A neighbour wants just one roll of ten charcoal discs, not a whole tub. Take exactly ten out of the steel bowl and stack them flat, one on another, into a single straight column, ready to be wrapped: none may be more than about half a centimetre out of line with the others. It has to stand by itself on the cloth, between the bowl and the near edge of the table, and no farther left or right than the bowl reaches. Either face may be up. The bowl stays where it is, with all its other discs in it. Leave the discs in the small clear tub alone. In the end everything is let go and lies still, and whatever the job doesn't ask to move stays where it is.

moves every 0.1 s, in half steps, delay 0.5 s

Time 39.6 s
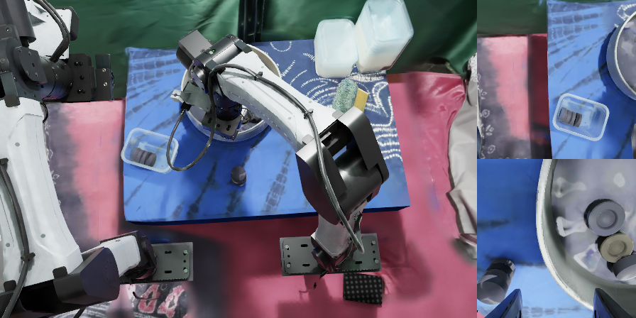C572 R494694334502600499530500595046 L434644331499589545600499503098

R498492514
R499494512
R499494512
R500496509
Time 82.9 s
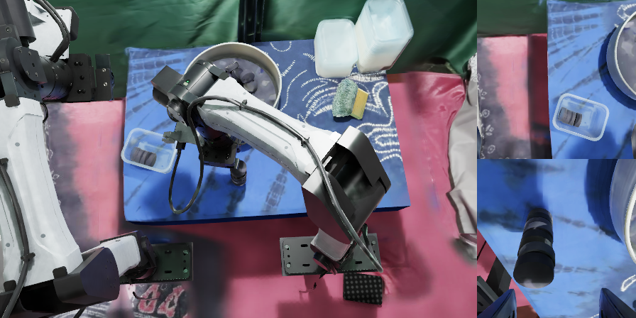C572 R496685318517599500516497599052 L434644331499589545600499503098

R466528647511430515500
R469536635509440511500
R478536596505456506500
R482534566502470505500
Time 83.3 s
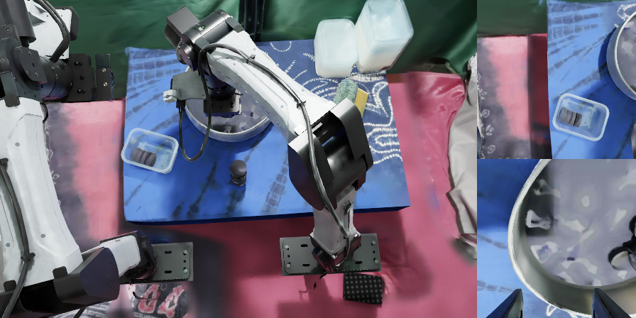C572 R492686345504599510489491599044 L434644331499589545600499503098

R490522535501482502500
R493514523501488502500
R497512517500494500500
R498512514
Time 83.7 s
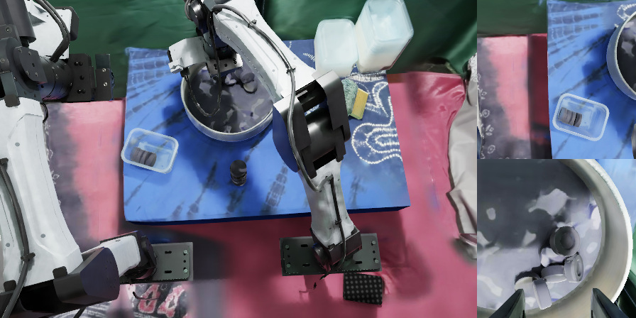C572 R488691367493598516463483591043 L434644331499589545600499503098

R498512514
R500514513
R501514511
R502508505
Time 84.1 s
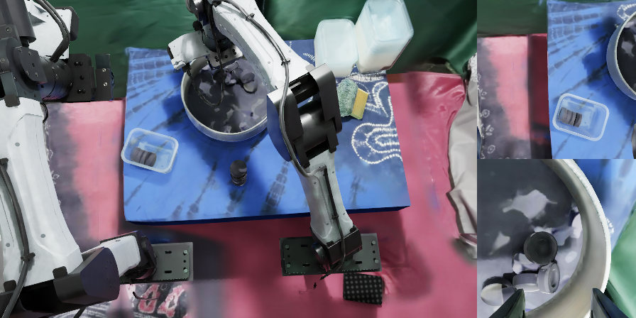C572 R487692370491598516457482588043 L434644331499589545600499503098

hold
hold
hold
hold
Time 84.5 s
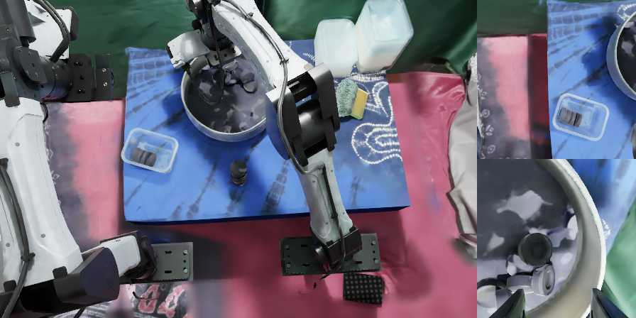C572 R486693371491598516456482588043 L434644331499589545600499503098

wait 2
R501524511500498500464
R501548522500498500464
R502570523498498501485
R508586514495500498500
R508568498492498497500
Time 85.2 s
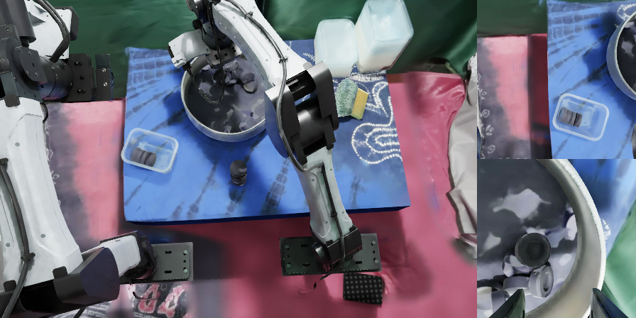C572 R486693372491598516456482588043 L434644331499589545600499503098

R507542490491498495500
R504522489
R503516492
R503514492
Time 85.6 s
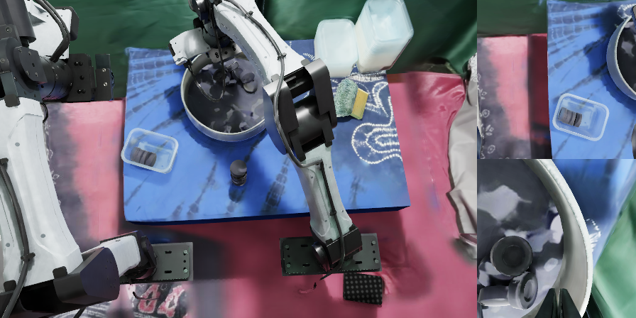C572 R486700377489598519457478587003 L434644331499589545600499503098

R503514492
R503514492
R503512492
R501526493
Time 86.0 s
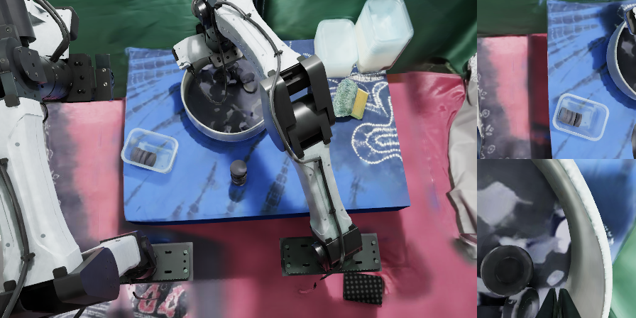C572 R486704377490598517456480588003 L434644331499589545600499503098

R501536497
R498530501
R498520501
R498506490
R497498479
R499490470
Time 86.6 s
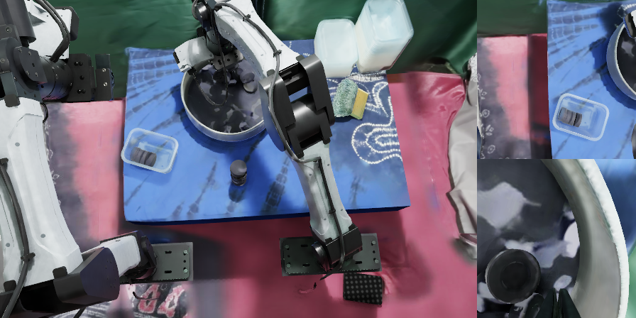C572 R487707376491598515455482588003 L434644331499589545600499503098

R498480466
R499480459
R494480459
R491480456
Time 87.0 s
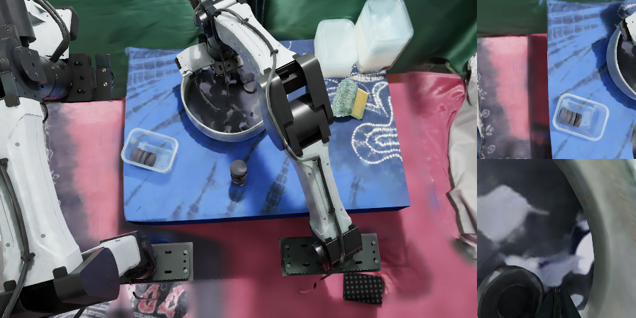C572 R488712375492599513455484588003 L434644331499589545600499503098

R489478457
R488478468
R487478482505502502500
R489458494506504504505
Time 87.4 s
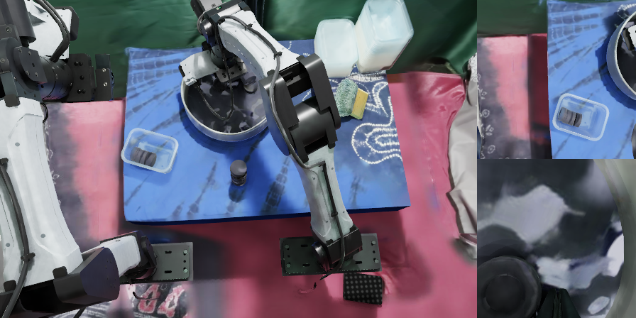C572 R490712370492599514455484588003 L434644331499589545600499503098

R489436501503504503505
R496400482489518494540
R497370475480530489540
R489406481489530494519
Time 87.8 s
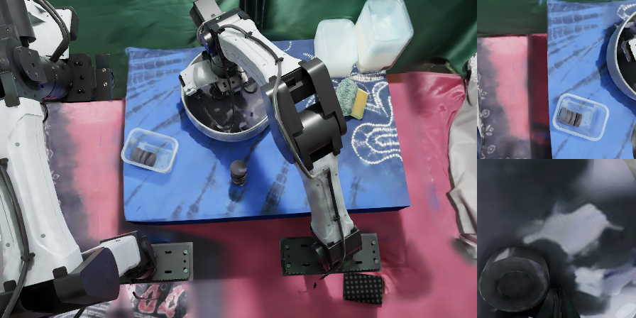C572 R490712366492599513455485588003 L434644331499589545600499503098

R485464482498524496500
R487496482499514498500
R489496485499508498500
R491494491
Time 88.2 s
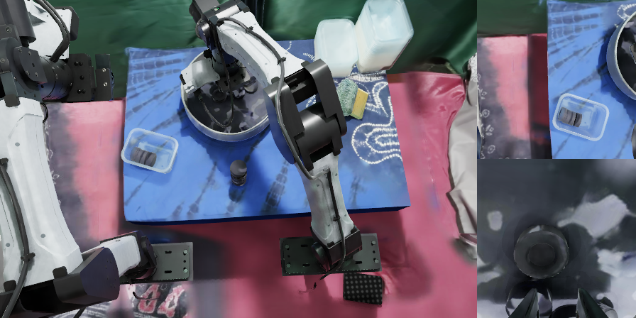C572 R493700360499600500459499591044 L434644331499589545600499503098

R492492493
R491492495
R491492495
R491492495
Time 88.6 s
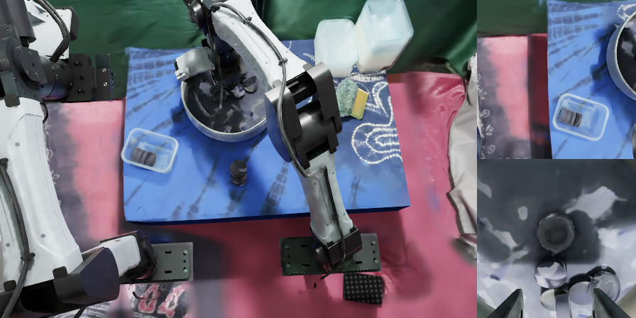C572 R492697358501600499467501594045 L434644331499589545600499503098

R495492498
R498492501
R501492502
R500492504
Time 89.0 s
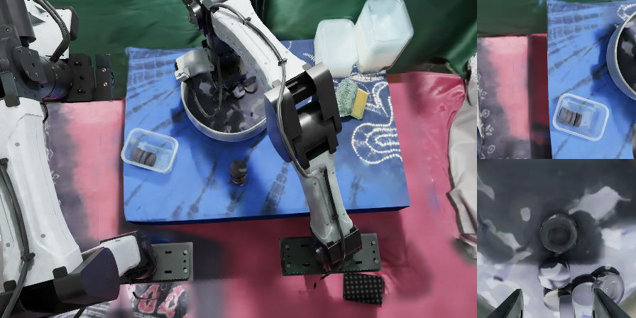C572 R492697358501600498468502595045 L434644331499589545600499503098

R500494504
R500494504
R500494504
R499494503
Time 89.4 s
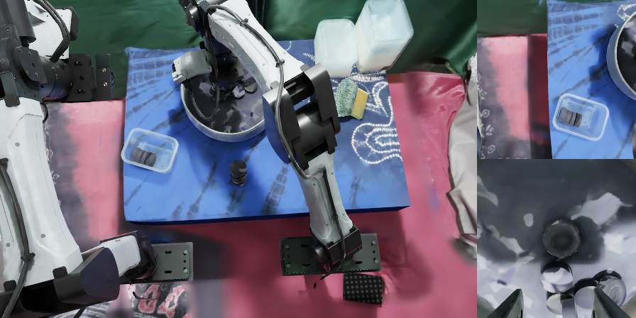C572 R491697357501600498469502595045 L434644331499589545600499503098

R499494503
R499494503
R499494503
R499494503
R499494503
R499494503
R499494503
R499496503
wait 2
R490522498
R479544498
R481568491
R487586482493502494500
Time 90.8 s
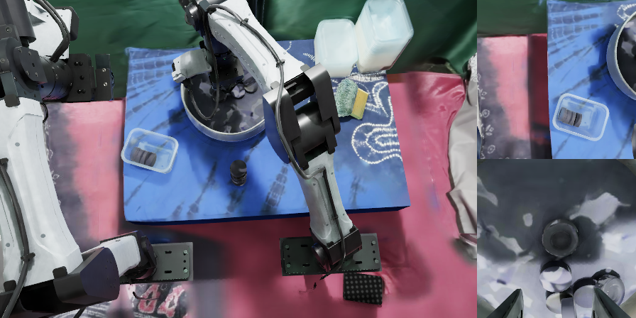C572 R491696357501600498469502595045 L434644331499589545600499503098

R500572480492502493500
R507554481490504492500
R508542483490504492500
R507538486490502493500
R507538486490502493500
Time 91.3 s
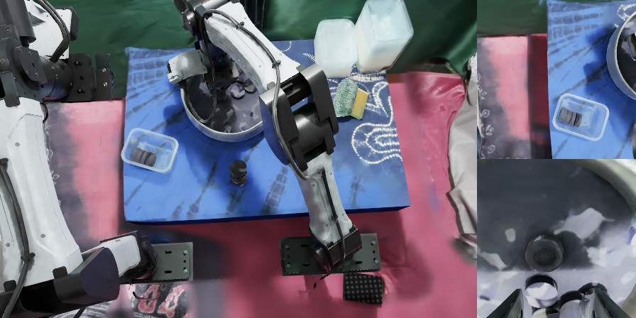C572 R487701359498600503467496594045 L434644331499589545600499503098

R507538486490502493500
R507536486490502493500
R506530489493502494500
R504530494
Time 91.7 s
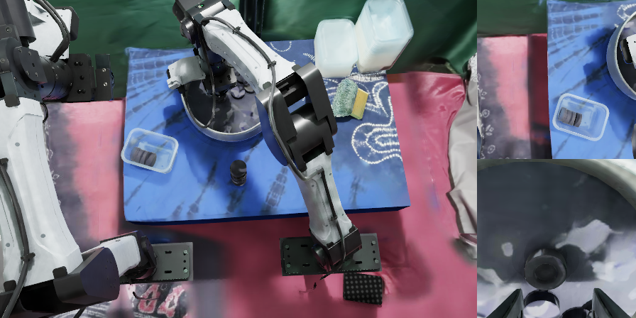C572 R487703358498600503468497595045 L434644331499589545600499503098

R500530500
R500524500
R501518497
R501508497500498500480
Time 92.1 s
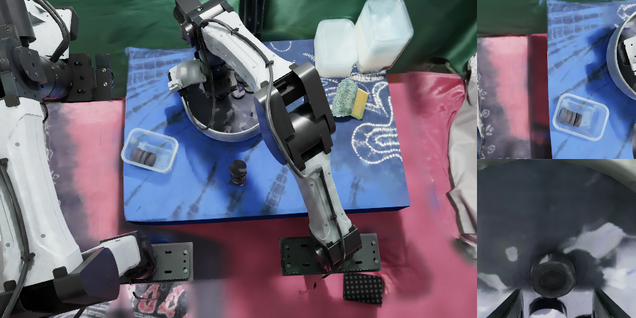C572 R487707357501600499469501595045 L434644331499589545600499503098

R500502500500498500480
R500500500500498500490
R500498500500498500494
R500498500500498500494
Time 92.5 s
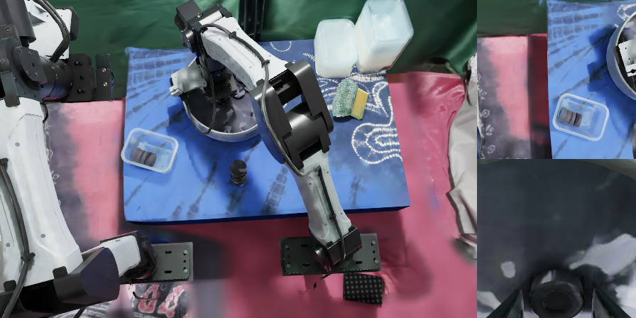C572 R488711357501600499469501595045 L434644331499589545600499503098

R500498500500498500494
R495466509506498504504
R492436517510500507500
R492412510510500508500
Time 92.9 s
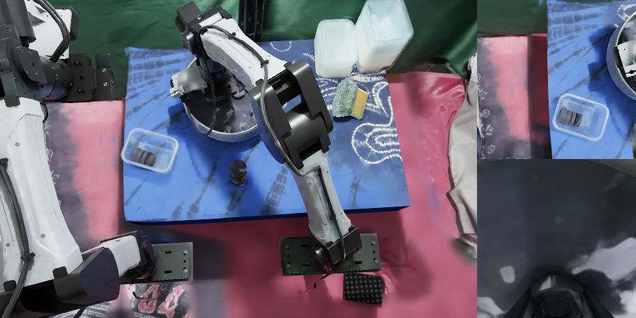C572 R488712356501600499469501595031 L434644331499589545600499503098

R492396506513500509500
R506390464509500505500
R514384430506500504500
R523390395507502506500
R528410373504504505500
R533434360503506503500
R535448354503508503500
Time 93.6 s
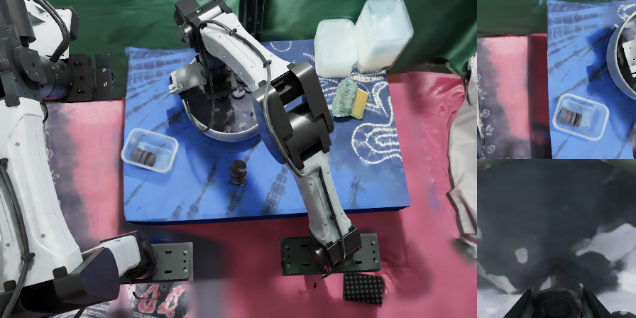C572 R489704354503600497469504595031 L434644331499589545600499503098

R533468366504510505500
R529480381505510506500
R521494416504510505500
R513500446504510505500
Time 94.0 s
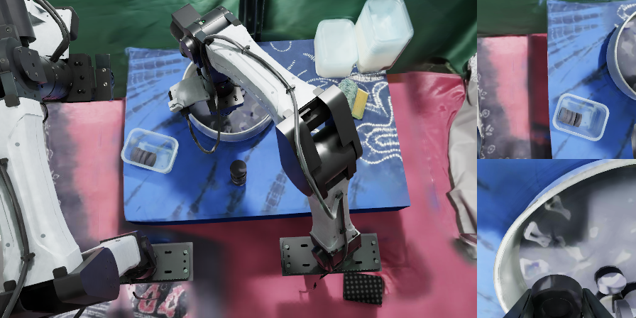C572 R493690334503600498467503594031 L434644331499589545600499503098

R507498477504510505500
R504492489502508505500
R499488498503506507500
R498486501505504506500
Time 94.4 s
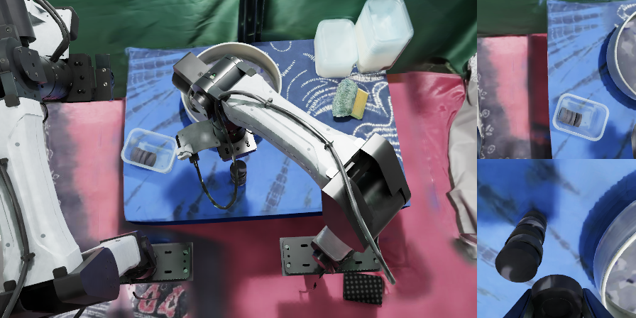C572 R498688312504600498466503594031 L434644331499589545600499503098

R500486500505504506500
R500486500505504506500
R500488500502502505500
R500496500
